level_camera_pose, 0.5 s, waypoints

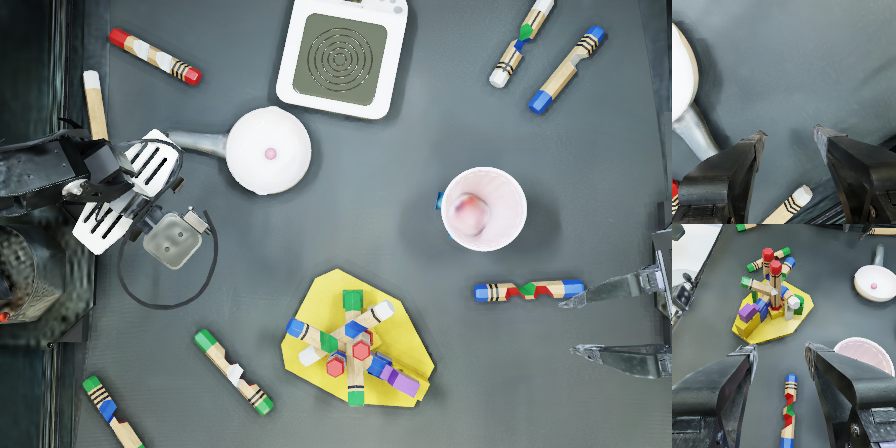R 191 604 -54, -84 53 -14, -17 -1 98, 35. L -268 794 83, 12 99 -8, -63 1 -78, 37. Camera 863, -5 100 7, 100 6 0
R548651237416553486483499598035 L433699271512599492437501422037

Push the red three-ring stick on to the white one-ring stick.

R548651236416553485483499598036 L422697321529594485452501412038
